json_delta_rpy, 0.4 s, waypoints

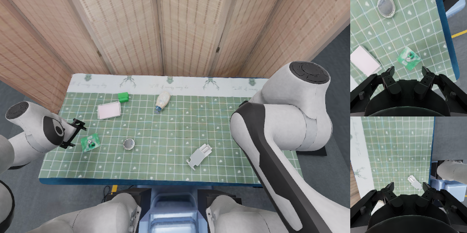R 331 -256 313, -2 0 -100, -100 3 2, 85. L 333 495 116, 0 0 -100, -91 41 0, 81. Camera 143 -7 870, 38 1 -92, 2 -100 0

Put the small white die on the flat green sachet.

{"left": {"position": {"x": -3.6, "y": -4.9, "z": 5.8}, "rotation": {"roll": -0.4, "pitch": -0.1, "yaw": 0.8}, "grip": 1.00}}
